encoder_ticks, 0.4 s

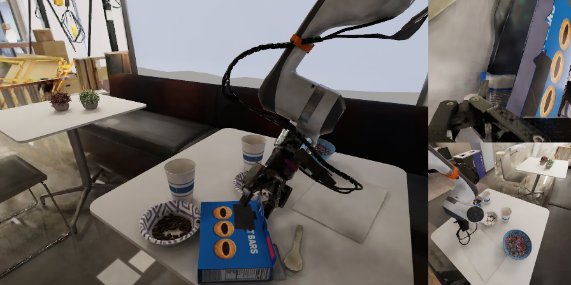R joints -12 32 10 -129 82 142 -53, 518 97 50, 22 66 -72, 37 62 69, 87. Camera 331 519 444, 53 -74 -42, -82 -57 -1
1914,2412,2159,579,2980,3667,1444,87

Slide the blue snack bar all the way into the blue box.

1914,2455,2169,619,3000,3654,1424,88
